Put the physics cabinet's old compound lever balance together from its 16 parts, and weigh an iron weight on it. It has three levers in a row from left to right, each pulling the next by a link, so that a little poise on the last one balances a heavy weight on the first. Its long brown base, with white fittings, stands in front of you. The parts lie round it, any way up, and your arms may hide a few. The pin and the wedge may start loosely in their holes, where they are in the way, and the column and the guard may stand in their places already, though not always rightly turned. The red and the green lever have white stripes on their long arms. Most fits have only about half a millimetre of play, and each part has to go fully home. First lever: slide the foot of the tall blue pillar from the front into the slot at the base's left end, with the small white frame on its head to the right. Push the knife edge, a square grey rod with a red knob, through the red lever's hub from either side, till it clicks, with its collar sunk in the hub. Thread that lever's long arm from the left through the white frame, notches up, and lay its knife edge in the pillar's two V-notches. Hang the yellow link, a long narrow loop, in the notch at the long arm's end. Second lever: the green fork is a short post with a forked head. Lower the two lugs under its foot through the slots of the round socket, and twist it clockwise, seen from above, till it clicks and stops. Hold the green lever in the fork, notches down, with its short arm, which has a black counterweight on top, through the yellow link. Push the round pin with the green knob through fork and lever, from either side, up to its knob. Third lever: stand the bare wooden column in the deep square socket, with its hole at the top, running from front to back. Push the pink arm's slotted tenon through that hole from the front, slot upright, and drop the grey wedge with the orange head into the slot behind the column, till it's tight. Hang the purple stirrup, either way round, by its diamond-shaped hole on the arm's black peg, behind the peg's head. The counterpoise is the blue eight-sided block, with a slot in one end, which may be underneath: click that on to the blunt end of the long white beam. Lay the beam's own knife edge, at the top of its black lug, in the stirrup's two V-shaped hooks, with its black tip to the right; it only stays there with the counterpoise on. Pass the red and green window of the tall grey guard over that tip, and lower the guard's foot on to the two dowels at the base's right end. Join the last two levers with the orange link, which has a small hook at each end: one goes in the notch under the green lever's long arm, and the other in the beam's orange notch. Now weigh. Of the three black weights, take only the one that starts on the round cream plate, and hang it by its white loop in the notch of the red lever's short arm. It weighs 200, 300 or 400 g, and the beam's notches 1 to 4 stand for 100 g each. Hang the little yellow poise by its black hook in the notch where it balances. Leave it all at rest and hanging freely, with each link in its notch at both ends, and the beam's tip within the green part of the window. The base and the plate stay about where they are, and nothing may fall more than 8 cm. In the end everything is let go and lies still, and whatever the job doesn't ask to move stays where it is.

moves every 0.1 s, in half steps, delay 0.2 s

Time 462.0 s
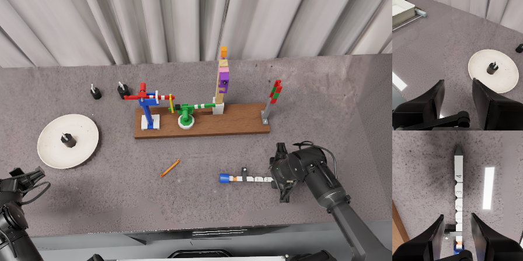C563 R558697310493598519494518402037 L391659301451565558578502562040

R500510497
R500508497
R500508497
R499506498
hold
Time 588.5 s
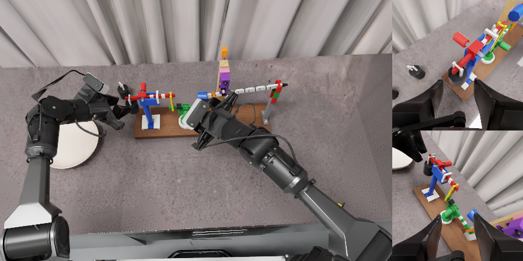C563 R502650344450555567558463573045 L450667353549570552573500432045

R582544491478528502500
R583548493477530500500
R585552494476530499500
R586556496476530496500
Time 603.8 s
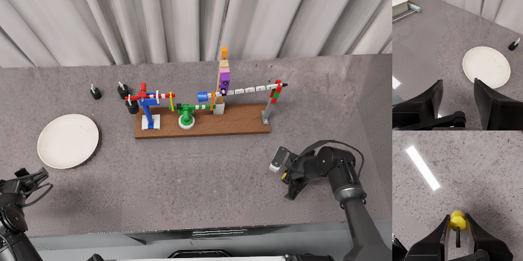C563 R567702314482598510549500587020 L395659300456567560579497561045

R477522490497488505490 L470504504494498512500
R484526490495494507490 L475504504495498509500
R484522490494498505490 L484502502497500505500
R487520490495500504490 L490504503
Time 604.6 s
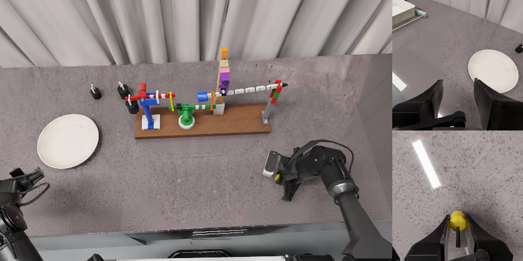C563 R564706314481598508538500593020 L391659300451565559578502562045

R487516490497502505490
R488510489497500505490
R487508487497500505490
R488506489495500504490
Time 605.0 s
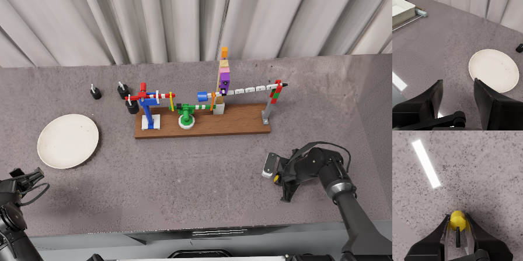C563 R564708314481598508537500593020 L391659300451565559578502562045

R488506489495502504490
R490504490
R494502492
R496502495
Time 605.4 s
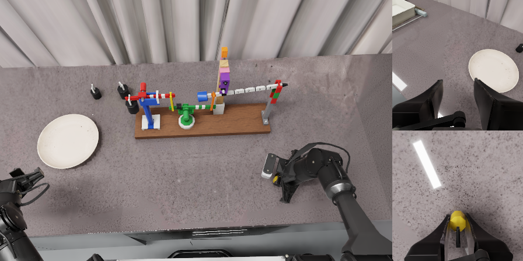C563 R563709313480598507537501593020 L391659300451565559578502562045

hold
hold
hold
R499500498498500501524
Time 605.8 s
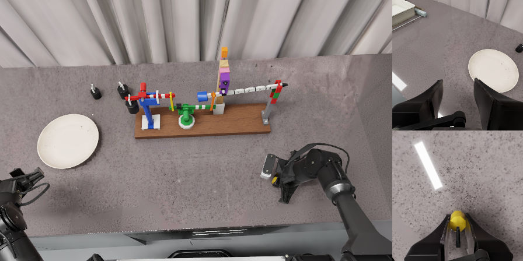C563 R562709313479598506538502592020 L391659300452565559578502562045

R500500500500500500524
R500500500500500500519
hold
hold
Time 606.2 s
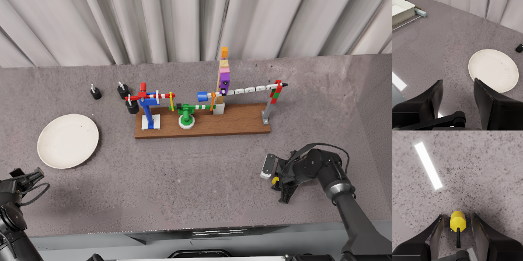C563 R562709313479598506538502592041 L391659300452565559578502562045

hold
R503492500 L518500514502506496483
R504484499 L535502528505512491483
R508472497503500500500 L559502542508518484491
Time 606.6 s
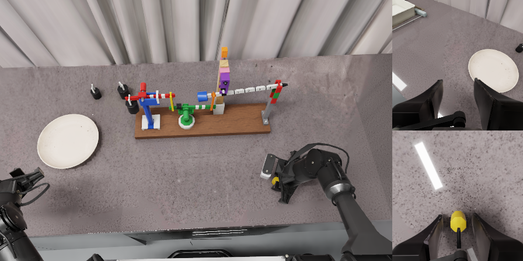C563 R562709313479598506538502592042 L391659300452565559578502562041

R510460497506500501500 L573502547508520478500
R513456497508500501500 L576502547507520477500
R513456497508498501500 L580500543506518475500
R513456497508498501500 L585498540504518473500
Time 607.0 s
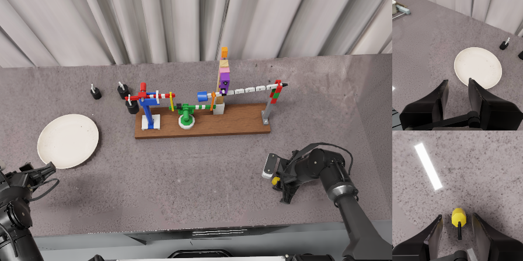C563 R563706312478597507539501592042 L400660306463566565584494554028

R510456497508498501500 L588496537503518472500
R507466499507498502500 L561496526502512480500
R517478499 L564496523501512479500
R530488502 L573496521500514477500
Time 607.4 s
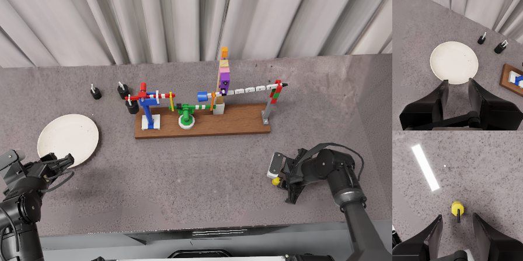C563 R564700312478597511538498592042 L412660312479569569588482545028

R538490503 L588496524498516471500
R528490503 L566496516498510478500
R525490503502504499500 L568498515495508478500
R527490504502508499500 L577498513493508475500
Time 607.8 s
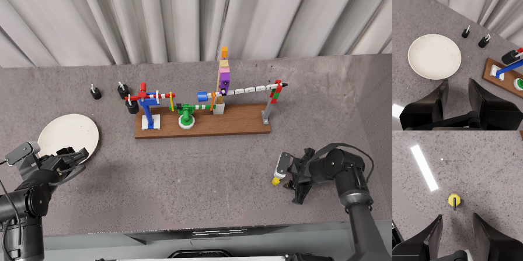C563 R569699312478597512538497592042 L423660316492571570588472538028

R532488505502512499500 L589498516490510472500
R527488504502508499500 L566498509492506481500
R519486505503512498500 L567500508489504480500
R518482506505518496500 L575500507487502477500
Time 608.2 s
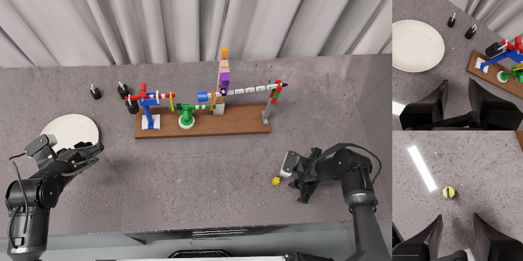C563 R573698312479597514542496591042 L435661320505574567586462536028

R519478508508524497500 L586500509484502474500
R517482509508520497500 L561500503488502482500
R517480512508520497500 L561502503485500481500
R517476515509524495500 L571504503482498481500
